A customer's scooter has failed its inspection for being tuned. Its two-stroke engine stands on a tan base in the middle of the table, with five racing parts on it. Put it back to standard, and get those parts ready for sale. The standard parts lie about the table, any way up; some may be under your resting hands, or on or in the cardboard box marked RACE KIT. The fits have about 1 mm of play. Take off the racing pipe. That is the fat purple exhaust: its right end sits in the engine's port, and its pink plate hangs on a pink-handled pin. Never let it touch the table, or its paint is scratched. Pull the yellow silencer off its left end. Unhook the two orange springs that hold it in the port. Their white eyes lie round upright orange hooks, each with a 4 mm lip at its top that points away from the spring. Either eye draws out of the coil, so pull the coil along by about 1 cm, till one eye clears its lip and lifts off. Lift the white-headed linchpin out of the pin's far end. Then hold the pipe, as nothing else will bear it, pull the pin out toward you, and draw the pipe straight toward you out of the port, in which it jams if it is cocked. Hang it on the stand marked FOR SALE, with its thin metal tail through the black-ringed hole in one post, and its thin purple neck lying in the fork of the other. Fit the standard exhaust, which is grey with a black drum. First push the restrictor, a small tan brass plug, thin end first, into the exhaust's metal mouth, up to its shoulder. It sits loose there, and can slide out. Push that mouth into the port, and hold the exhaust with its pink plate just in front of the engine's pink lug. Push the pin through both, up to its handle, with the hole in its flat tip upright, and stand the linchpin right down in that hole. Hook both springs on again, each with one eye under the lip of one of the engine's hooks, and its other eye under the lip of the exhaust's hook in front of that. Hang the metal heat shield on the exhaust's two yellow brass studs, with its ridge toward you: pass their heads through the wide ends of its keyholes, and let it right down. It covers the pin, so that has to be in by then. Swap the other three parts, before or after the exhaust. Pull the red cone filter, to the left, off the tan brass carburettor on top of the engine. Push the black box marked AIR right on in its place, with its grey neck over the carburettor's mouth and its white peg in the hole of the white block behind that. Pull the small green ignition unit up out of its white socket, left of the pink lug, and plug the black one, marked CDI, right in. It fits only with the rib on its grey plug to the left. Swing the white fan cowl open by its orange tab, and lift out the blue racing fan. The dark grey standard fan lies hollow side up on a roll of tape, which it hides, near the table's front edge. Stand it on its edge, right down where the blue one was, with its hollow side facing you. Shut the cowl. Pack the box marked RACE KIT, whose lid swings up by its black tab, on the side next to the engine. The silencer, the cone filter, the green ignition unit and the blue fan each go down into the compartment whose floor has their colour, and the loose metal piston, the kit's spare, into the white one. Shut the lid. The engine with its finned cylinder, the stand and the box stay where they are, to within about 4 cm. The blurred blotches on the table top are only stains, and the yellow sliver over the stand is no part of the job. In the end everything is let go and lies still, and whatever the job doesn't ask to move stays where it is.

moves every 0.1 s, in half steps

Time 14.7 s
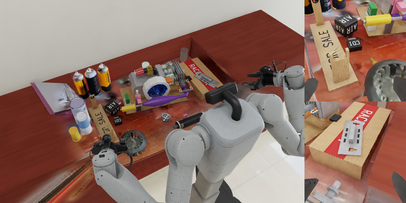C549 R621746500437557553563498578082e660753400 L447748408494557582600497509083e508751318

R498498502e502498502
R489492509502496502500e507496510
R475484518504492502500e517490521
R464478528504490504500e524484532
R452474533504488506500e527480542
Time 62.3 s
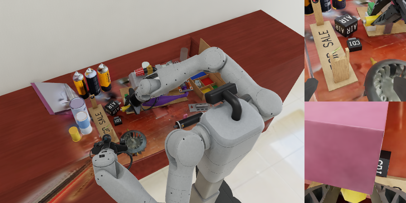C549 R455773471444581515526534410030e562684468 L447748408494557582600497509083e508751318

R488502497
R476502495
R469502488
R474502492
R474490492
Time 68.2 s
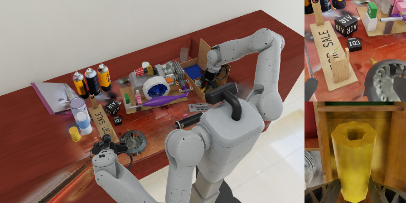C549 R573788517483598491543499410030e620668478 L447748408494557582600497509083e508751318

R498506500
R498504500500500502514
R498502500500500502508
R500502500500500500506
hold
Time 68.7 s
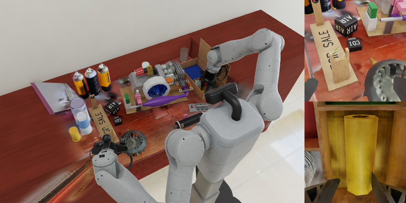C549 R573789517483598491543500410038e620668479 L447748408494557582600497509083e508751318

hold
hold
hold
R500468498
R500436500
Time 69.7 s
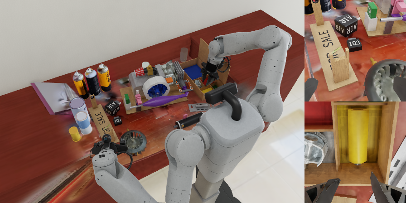C549 R573773518483598492544500410038e624661473 L447748408494557582600497509083e508751318

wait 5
R494498500500502502500e502500500
R474492500501508510500e502498498
R446484505505516520500e504494494
R427476508506526526500e506492492
R417468509506534528500e511492491
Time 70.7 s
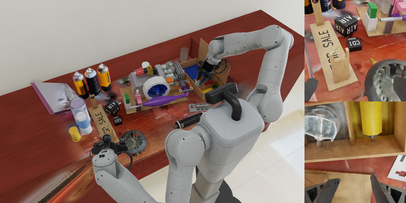C549 R561769519467595499528508404038e625659471 L447748408494557582600497509083e508751318

R417460513506538530500e511492489
R421454515504542530500e513490487
R437454514502548526500e513488487
R451456513501548522500e513488485
R469464508497546516500e513490485
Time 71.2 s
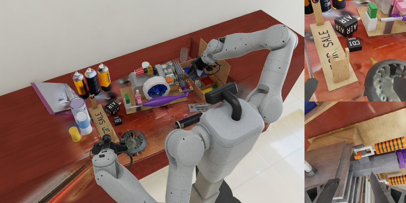C549 R545759523450585519482512402038e627657468 L447748408494557582600497509083e508751318

R486472503495544512500e513490485
R496480496496540508500e513490485
R505486490494534502500e513492487
R509492487494526500500e511494491
R507494488496520500500e508496493
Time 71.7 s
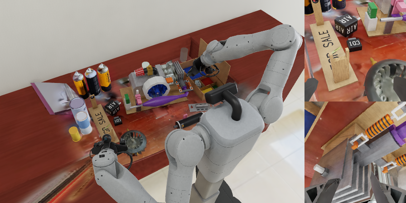C549 R546755522455584530453506412038e630655465 L447748408494557582600497509083e508751318

R505496490496512500500e504498496
R500496496e502500498
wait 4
R496498504e498500502
R485494509502508502500e494502506
R473488516504516506500e485504509
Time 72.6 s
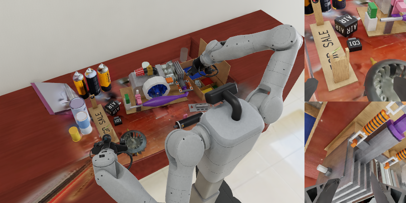C549 R545754522457584533444505417038e630655465 L447748408494557582600497509083e508751318

R461486518503520508500e479504513
R457486519501526508500e473506516
R455490513498532506500e467510520
R460494504494536504500e465512522
R464500492490538501500e465514522
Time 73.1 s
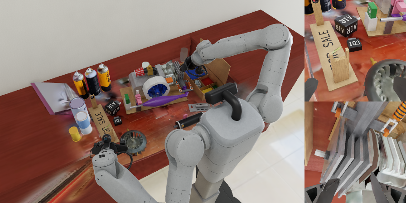C549 R536751526465583544422500437038e623657469 L447748408494557582600497509083e508751318

R471508478486538499500e463516522
R478514461482534497500e465516522
R485518447478532493500e465518520
R492520439477528489500e467518518
R494518436477524489500e469516516
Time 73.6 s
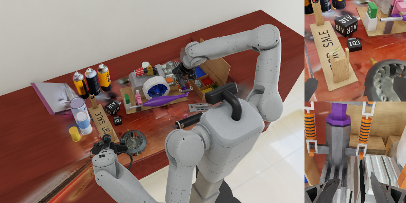C549 R534755514484592536406497465038e615660474 L447748408494557582600497509083e508751318

R498514440479518489500e475514512
R499510450485512491500e481512511
R498506470490506495500e490508507
R497504486e494504504
R498502496
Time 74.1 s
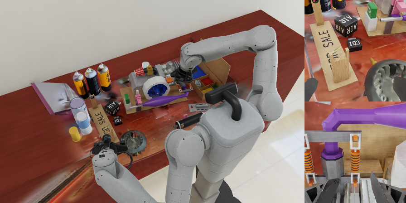C549 R534756505491596528404499473038e612662476 L447748408494557582600497509083e508751318

R498504498
hold
hold
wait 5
R498510502500500500488
R498522506500500500488
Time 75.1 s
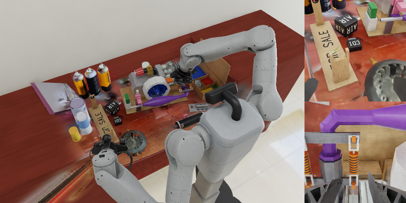C549 R534758505491596527404499472030e611663476 L447748408494557582600497509083e508751318

R498530508500500500493
R501530508
R501530508
R500530508
R500532508
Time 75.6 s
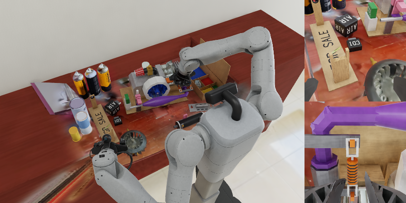C549 R533764507491596527404499472026e609666478 L447748408494557582600497509083e508751318

R499530510
R501524508
R502516504
R502510504
R502506502500502498474
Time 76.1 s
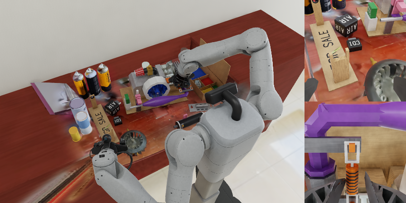C549 R533769508491596527404499472019e607668479 L447748408494557582600497509083e508751318

R502502502500502498474
R502502500500500500488
R502502500500500500489
R502502500500500500489
R502502500500500500489
R500500506
R499500510
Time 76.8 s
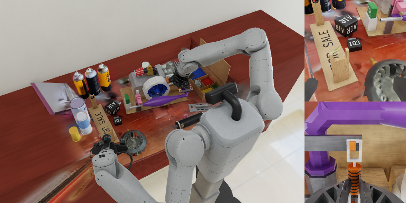C549 R533769509492596527404500473012e607668479 L447748408494557582600497509083e508751318

R497502514
R497502516
R499500512504500500490
R500498506506500502490
R500494502514500505490
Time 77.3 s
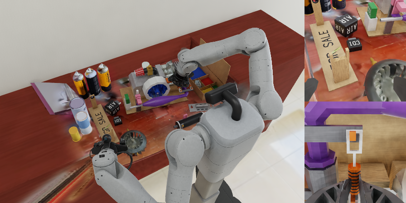C549 R532769511491595531404500473012e606668479 L447748408494557582600497509083e508751318

R502492502520500505490
R502490500522500505490
R502488500522500507490
R504492492512500505490
R505498484
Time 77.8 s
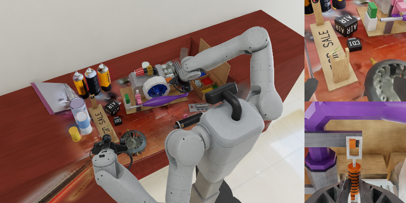C549 R532767509487589543404500472012e608666478 L447748408494557582600497509083e508751318

R504496492
R505496490
R505496488
R505496486
R504494492
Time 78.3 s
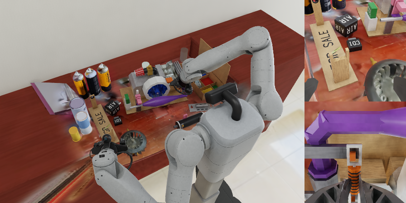C549 R533767506487589544404500473012e608665477 L447748408494557582600497509083e508751318

R502494498
R502482502
R502470500
R500462502
R500462502
